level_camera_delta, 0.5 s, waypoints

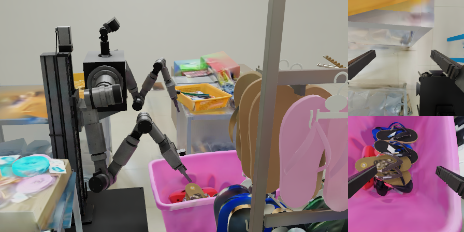R 53 737 1315, 55 83 8, 17 -2 -99, 92. L 19 723 2132, 30 95 4, 15 0 -99, 92. Camera 1511, 0 34 94, 100 0 0

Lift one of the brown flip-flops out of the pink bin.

R547565526491443518500 L500500500500500500500
